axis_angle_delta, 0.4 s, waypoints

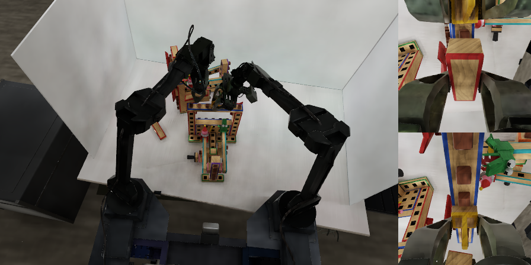R 372 4 239, -3 47 -88, -100 -4 1, 30. L 377 72 275, -17 9 -98, -98 -2 17, 31. Camera -197 31 996, 50 3 -87, 7 -100 1

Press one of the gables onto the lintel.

right position: -0.2 0.0 -0.8; rotation: -0.32 0.93 -0.17 1.3; gripper: 0.0
left position: -0.1 -0.2 -1.0; rotation: 0.46 0.86 0.22 0.5; gripper: 0.0
